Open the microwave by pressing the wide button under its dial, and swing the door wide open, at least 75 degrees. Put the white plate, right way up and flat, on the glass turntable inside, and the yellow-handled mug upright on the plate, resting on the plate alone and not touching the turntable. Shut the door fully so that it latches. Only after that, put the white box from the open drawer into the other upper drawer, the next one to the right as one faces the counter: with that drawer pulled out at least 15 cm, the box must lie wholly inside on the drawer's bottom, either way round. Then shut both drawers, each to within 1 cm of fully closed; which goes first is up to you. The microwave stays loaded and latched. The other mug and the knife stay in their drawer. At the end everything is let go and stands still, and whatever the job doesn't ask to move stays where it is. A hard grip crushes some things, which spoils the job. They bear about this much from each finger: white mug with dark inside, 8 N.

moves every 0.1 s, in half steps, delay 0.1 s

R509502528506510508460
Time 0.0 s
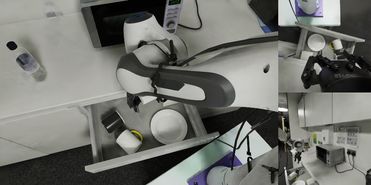C563 R507662312511595472412496453088e578551252

R519502558510520515460
R524502559512522517460
R534502569513526521460
R535502570515528525460
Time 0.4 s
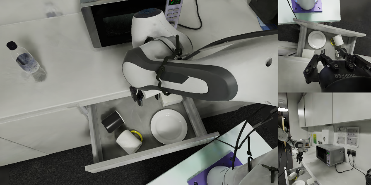C563 R509663323501597477407492463053e579551252

R531498557513524524460
R536498560515524525460
R536498566516526527461
R531498555515522522470
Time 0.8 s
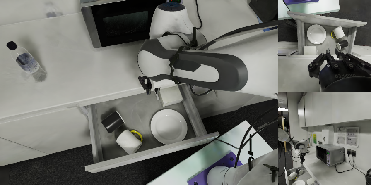C563 R513664334487598485405484474016e582551252

R534498560515524522479
R534498566516526524489
R529498556515522522500
R535498562516524524500
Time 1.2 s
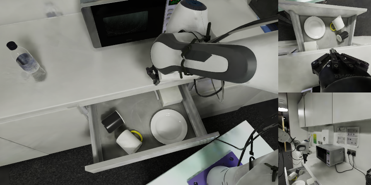C563 R516664343477597493404476484000e583551252

R537498569517526525500
R532498556515522522500
R535500562515524522500
R535502570516526524500
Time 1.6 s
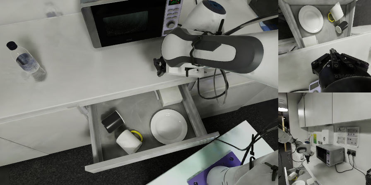C563 R520664353466594503406466494000e584551253

R529504562514522520500
R534506569514524520500
R535508576516526521500
R529508565513522518500
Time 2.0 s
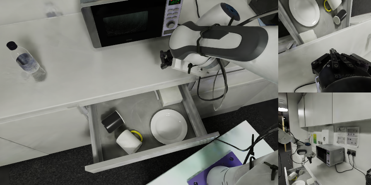C563 R524663364456589516411455503000e584551255

R531508572513524518500
R530506582516526521500
R522502572514522517500
R525504580516522518500
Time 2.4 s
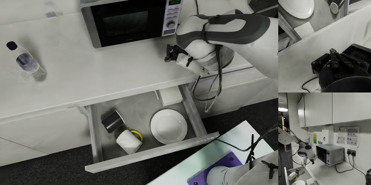C563 R529664373450582527417445512000e582552259

R527504587517526520500
R523504577514522517500
R527506584514524517500
R530504593517526520500
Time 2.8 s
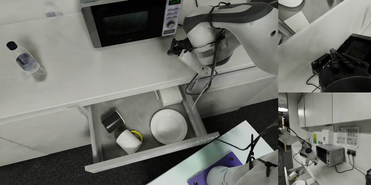C563 R533664383446575539425436518000e580553265

R527502582516522515500
R531504586516524515500
R531504583516524515500
R528502580516522515500
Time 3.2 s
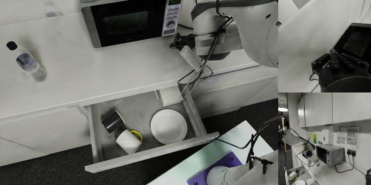C563 R536664394445566551434428522000e577555271

R522502560512514511500
R518502553510512510500
R515498548509510511500
R513498544509510511500
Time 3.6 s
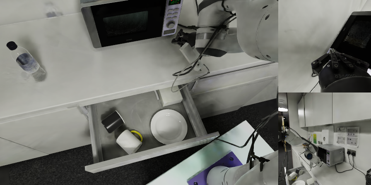C563 R539665402446561559440424524000e575557275

R515498539509508511500
R513498535509508508500
R513498532507506507500
R512498531507506507500
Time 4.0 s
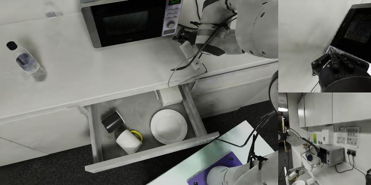C563 R541665406447557563444421525000e574558278

R510496530507506507500
R509498528507504507500
R509498522506502506500
R506498517504502504500
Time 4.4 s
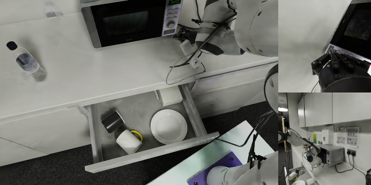C563 R541665408447555565447419525000e574558280

R507496513
R504496510
R504496510
R504496507
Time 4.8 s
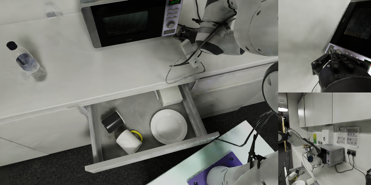C563 R541665409447554566448419525000e574559280

R504498507
R503500506
R503500503
hold
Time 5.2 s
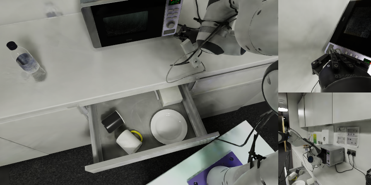C563 R542665410447553566448418524000e574559281

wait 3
R496504504
R493506507
R492510511
R490514513
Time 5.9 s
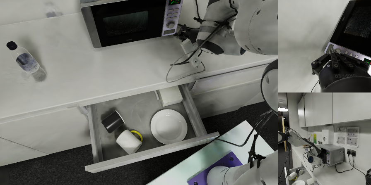C563 R542665411447553566448418524000e574559282

R489516514
R489516514
R489516514
R489516514
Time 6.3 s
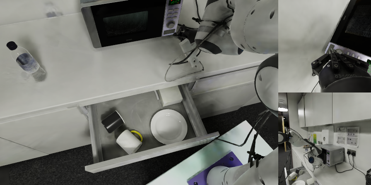C563 R541667413447553566448418524000e572561284

R488516516
R488516516
R488516516
R486516514
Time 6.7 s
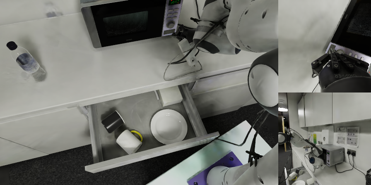C563 R540669415447553566448418524000e571562286

R486514514
R486514514
R485514513
R486514512
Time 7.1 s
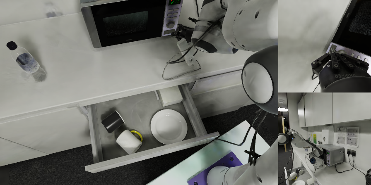C563 R539671417447553566448418524000e570564288

R487512513
R486512514
R488510516
R488510519
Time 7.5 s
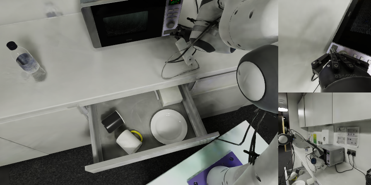C563 R539672419447553566448418524000e569565290

R488510519
R489508517
R489508517
R492506517
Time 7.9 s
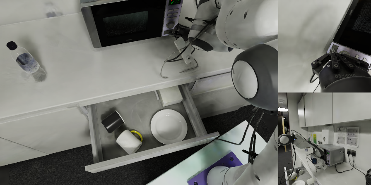C563 R538673422447553567447418523000e568567292

R492506517
R492504520
R492502526
R491504527
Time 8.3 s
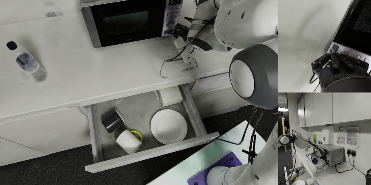C563 R538674423447553567447418523000e567568293

R491504530
R492504531
R493504530
R493504533
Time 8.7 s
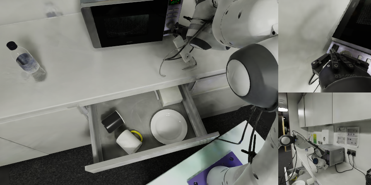C563 R537674425447553567448418523000e567568294

R500500500500500500500
hold
R500500497
R501498496
R500498494
R501496493
R501496490
R501496490
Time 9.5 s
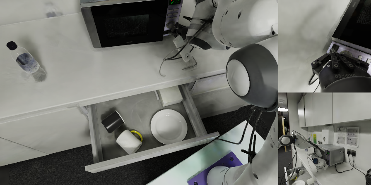C563 R537674425447552567447418523000e567568294

R511480472
R522464452
R530450434
R535434423
R529440436
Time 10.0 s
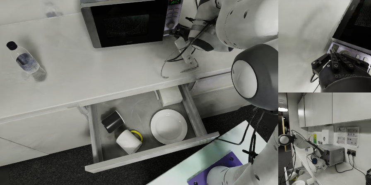C563 R540671420447552567448418523000e569565291

R519458446
R509480456
R505494466496498496500
R504500473496498496500
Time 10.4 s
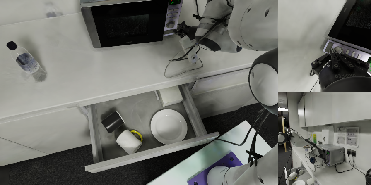C563 R542665417447550568449417522000e572562285

R502500474496498496500
R502498480
R501496484
R498494490
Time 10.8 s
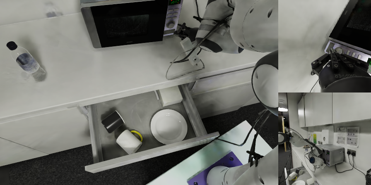C563 R543666414447552567447418522000e573561284

R496498496
hold
R497502503
R500504503
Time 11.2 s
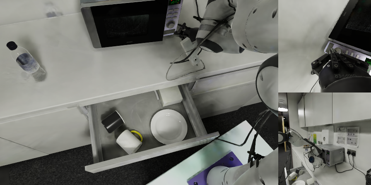C563 R542665413447552567448418523000e573560283

R500504503
R500504503
R500504503
R500504503
R500504503
R500504503
R500504503
R500502503
R501502504
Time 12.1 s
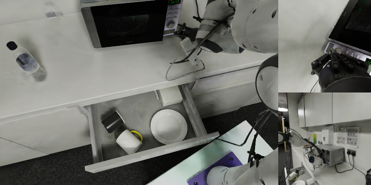C563 R542666413447553567448418523000e573560283

R501500504
R501500504
R500498506
R500498506
R496468490496490487540
R493438476490480476540
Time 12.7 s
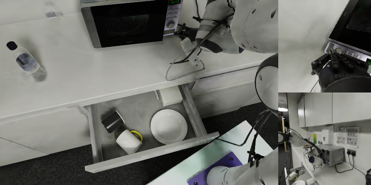C563 R542666413447554566446419523003e573560282

R489406462487474468540
R484384454488474466540
R487406456493482476540
R488414449490486479540
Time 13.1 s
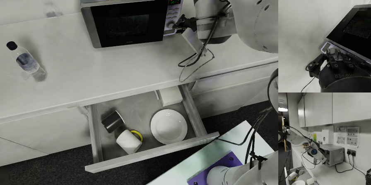C563 R540652411450567555430432520037e575557276

R496446449488492483540
R493438446484490479540
R493450449486492483533
R485440455480508489524
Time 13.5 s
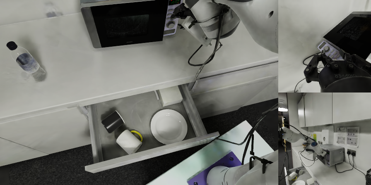C563 R539641408457576549421442521076e579554268

R479436458476522496516
R477440466473536502507
R473442474472542506500
R477450481473546508500
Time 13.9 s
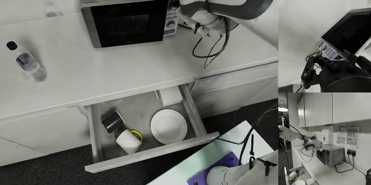C563 R535632406465580548425445537088e581553265

R481454488473548508500
R487456490473548508500
R489456495472548506500
R490456496472550506500
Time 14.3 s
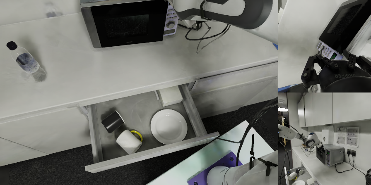C563 R531625405473584547439447559088e581553263

R489456497472550506500
R486462509473550505500
R485470521473548505500
R485496544479534502500
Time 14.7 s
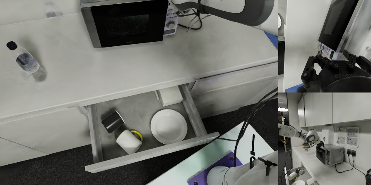C563 R528616406480588544459452577088e579553265

R487518560484522499500
R494544555489510497500
R499560541490506496500
R502564521491502497500
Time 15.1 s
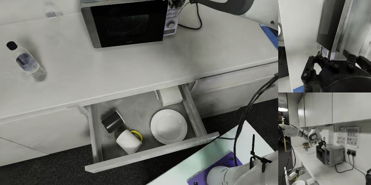C563 R526619413483589542466455582088e575555272

R503560508493502499500
R501556501
R503556497
R503544494
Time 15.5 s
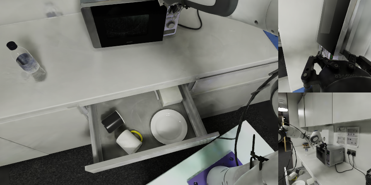C563 R525627415485590541466457583088e573557276

R504530490
R508520472497494503500
R515514453497488503500
R519512426497480503500
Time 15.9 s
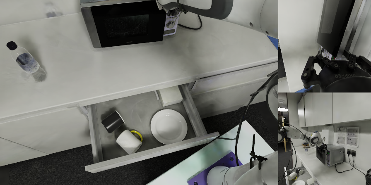C563 R526630415485590541465456583088e573557276

R524510403497474503500
R523506384499468504500
R523506369499466504500
R519506379499470504500
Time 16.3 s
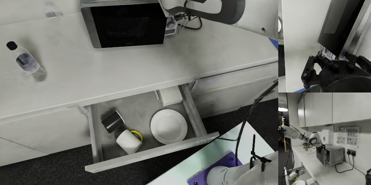C563 R528630406480590539456456578088e577554269

R513508377499470504500
R508508374500468503500
R503510370500466503500
R501510392500474503500
